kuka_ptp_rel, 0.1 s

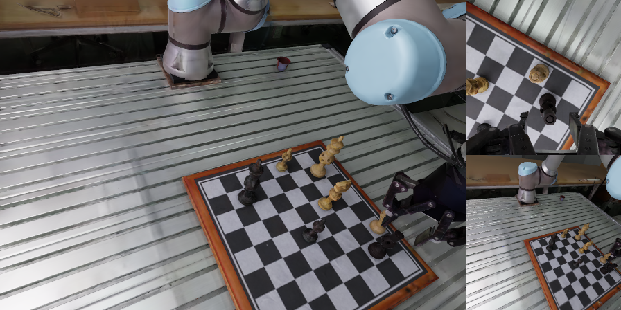R joints 90 -60 83 -114 -90 61, 676 139 111, 0 0 -100, 87 50 0, 51. Camera 722 -272 500, -55 39 -74, 42 89 16

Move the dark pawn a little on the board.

GRIP(51.8)
